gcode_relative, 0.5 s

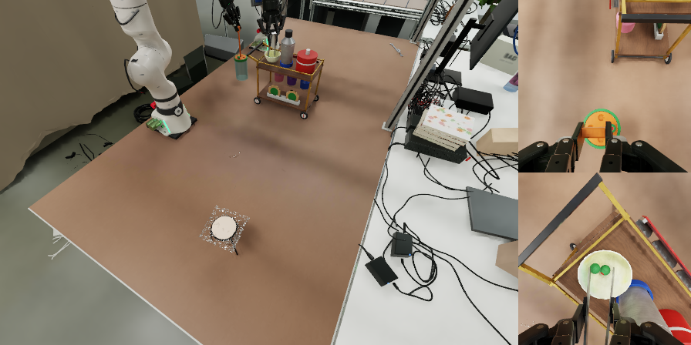R 321 -71 329, 20 -16 -97, 64 77 0, 35. L 41 50 293, 42 3 -91, 5 -100 0, 27. Camera 825 -1088 780, -30 52 -80, 87 49 -1

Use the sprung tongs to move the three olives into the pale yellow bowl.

T1 G91 G1 X0.7 Y0.5 Z0.4 A0.0 B0.0 C0.0 S33.5
T2 G91 G1 X-0.1 Y0.3 Z-0.2 A0.0 B0.0 C0.0 S0.0
